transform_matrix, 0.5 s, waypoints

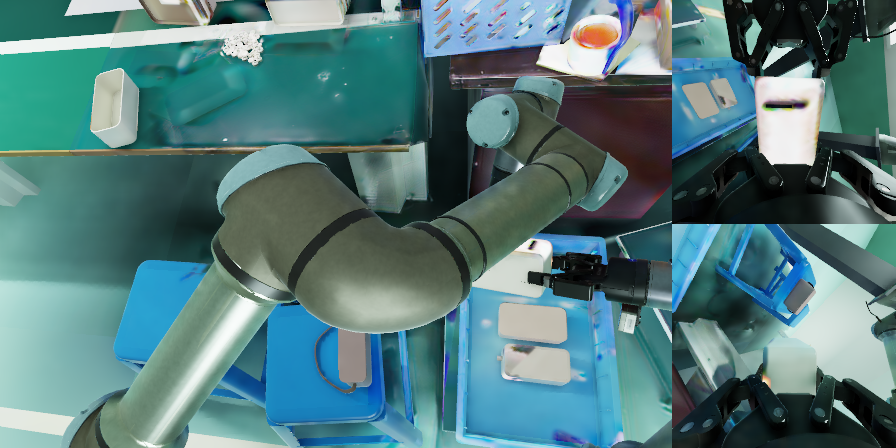R 454 -184 719, 23 93 -29, -64 37 68, 74. L 486 -113 709, -66 19 -73, -63 38 67, 74. Camera 157 -12 1584, 40 21 -89, 8 -98 -20
right matrix: -0.737 -0.635 0.230 0.454 -0.030 0.371 0.928 -0.184 -0.675 0.678 -0.293 0.719; gripper: 0.074
left matrix: -0.404 -0.635 -0.659 0.486 -0.906 0.377 0.193 -0.113 0.126 0.675 -0.727 0.709; gripper: 0.074

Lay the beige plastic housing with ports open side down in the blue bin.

right matrix: -0.741 -0.631 0.229 0.454 -0.027 0.368 0.929 -0.184 -0.671 0.682 -0.290 0.719; gripper: 0.034
left matrix: -0.405 -0.634 -0.659 0.486 -0.906 0.378 0.193 -0.113 0.127 0.675 -0.727 0.709; gripper: 0.088
